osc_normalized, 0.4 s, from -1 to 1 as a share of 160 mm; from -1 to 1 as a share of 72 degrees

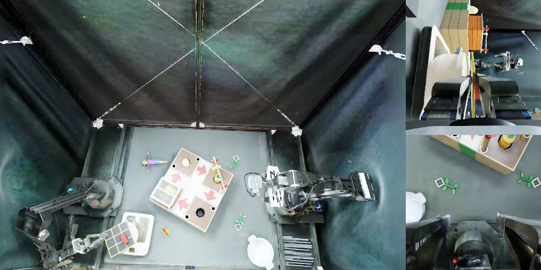R -3 -291 284, 2 23 -97, 100 0 2, 59. L -187 383 110, 52 -86 0, 1 0 100, 3. Camera -220 -21 1244, 43 -1 -90, 3 -100 3

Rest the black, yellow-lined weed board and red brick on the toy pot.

[0.000, 0.000, 0.000, 0.000, 0.000, 0.000, -1.00, 0.018, -0.013, 0.008, 0.001, 0.023, 0.003, 1.00]
